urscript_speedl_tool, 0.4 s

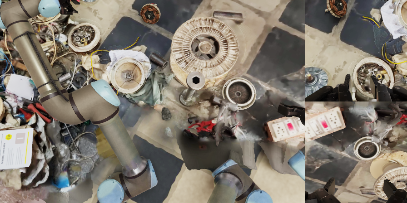R 475 868 186, 2 88 47, -100 -1 7, 87. L -393 983 689, 19 96 18, -13 20 -97, 38. Camera 1280, -3 97 23, 100 4 0

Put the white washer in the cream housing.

speedl(in_tool([0.000, 0.000, 0.000, 0.00, 0.00, 0.00]), a=5) # right
rq_move(0) # right
speedl(in_tool([-0.104, 0.100, 0.194, -0.31, -0.23, 0.05]), a=5) # left
rq_move(145) # left
